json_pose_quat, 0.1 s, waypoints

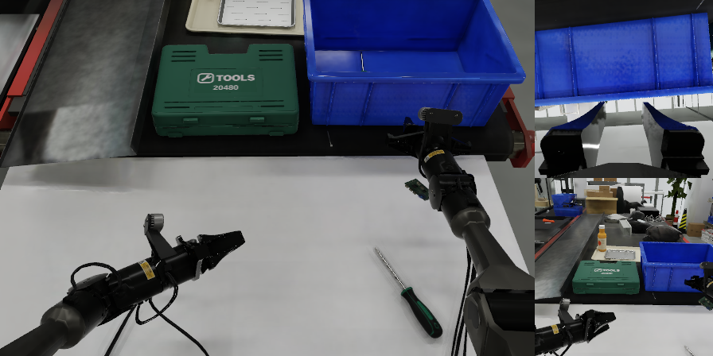R 673 -336 174, 95 -5 -30, 8 99 8, 42. L 390 45 199, 48 -87 -12, 33 31 -89, 54. Camera 1 1 883, 61 -2 -79, -3 -100 1
{"right": {"position": [0.673, -0.336, 0.174], "rotation": [0.592, 0.056, 0.804, 0.011], "gripper": 0.042}, "left": {"position": [0.390, 0.045, 0.199], "rotation": [0.307, -0.020, 0.749, -0.586], "gripper": 0.054}}

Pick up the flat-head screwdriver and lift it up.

{"right": {"position": [0.643, -0.335, 0.124], "rotation": [0.539, 0.041, 0.841, -0.004], "gripper": 0.048}, "left": {"rotation": [0.307, -0.019, 0.749, -0.587]}}
